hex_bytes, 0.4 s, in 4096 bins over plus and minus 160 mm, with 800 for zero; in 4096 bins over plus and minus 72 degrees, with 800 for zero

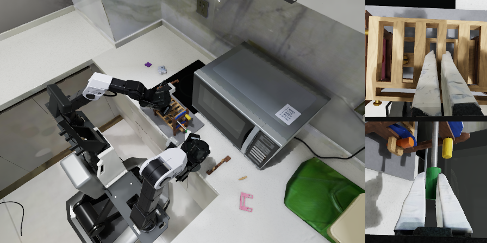R 25 851 463, -8 32 95, 37 -87 32, 16. L -65 847 613, 49 77 41, 65 -1 -76, 8. Camera 989, 0 85 53, 100 0 0

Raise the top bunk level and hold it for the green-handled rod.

8577FD860800800800FFF800800800800800800FFF
